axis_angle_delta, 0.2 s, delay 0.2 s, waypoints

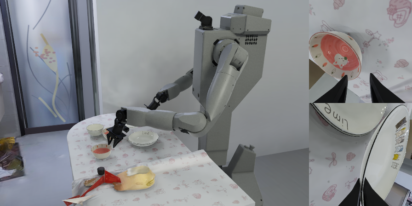R 456 -217 100, 68 24 -70, 66 22 72, 4. L 674 141 101, 35 -9 -93, -72 61 -33, 33. Base. Head -14 57. Camera 625 1649 906, -13 -93 -34, -99 13 0

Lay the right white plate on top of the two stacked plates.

right position: -5.0 8.1 -0.4; rotation: 0.01 0.02 1.00 2.0; gripper: 0.0
left position: 0.0 -0.1 0.0; rotation: -0.61 -0.74 -0.29 0.8; gripper: 3.3
base: -0.1 0.0 0.0
